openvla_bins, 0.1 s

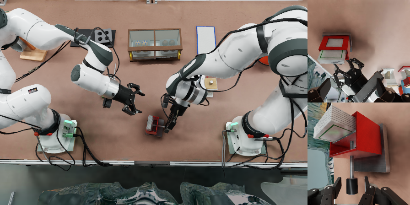R 73 145 1001, -40 82 42, 12 -40 91, 50. L -55 7 910, 69 34 64, 14 -93 34, 89. Camera 1034, -1 -36 -93

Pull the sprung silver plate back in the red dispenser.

131 120 123 128 128 128 143 128 128 128 128 128 128 254
